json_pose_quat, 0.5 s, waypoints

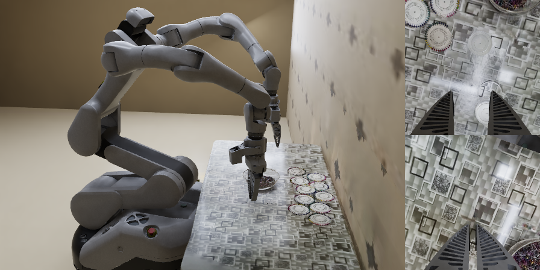R 518 -115 28, 1 -1 -100, -55 84 -1, 13. L 480 313 77, 0 0 -100, -88 -47 0, 79. Base. Camera 865 -1613 834, -32 88 -34, 94 35 0
{"right": {"position": [0.518, -0.115, 0.028], "rotation": [0.001, -0.287, 0.958, -0.007], "gripper": 0.013}, "left": {"position": [0.480, 0.313, 0.077], "rotation": [0.002, -0.856, 0.517, 0.000], "gripper": 0.079}, "base": [0.000, 0.000, 0.000]}

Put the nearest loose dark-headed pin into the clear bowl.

{"right": {"position": [0.501, -0.122, 0.031], "rotation": [0.002, -0.286, 0.958, -0.005]}, "left": {"gripper": 0.080}}
